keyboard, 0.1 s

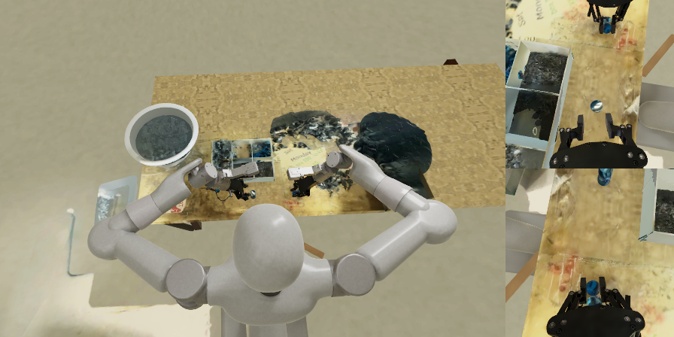R 168 1140 482, -55 83 -14, -24 0 97, 19. L -37 1084 467, 54 82 16, 28 0 -96, 33. Camera 1158, -1 89 46, 100 1 0

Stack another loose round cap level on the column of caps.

R> a2 x10 L> a6 w1 q3
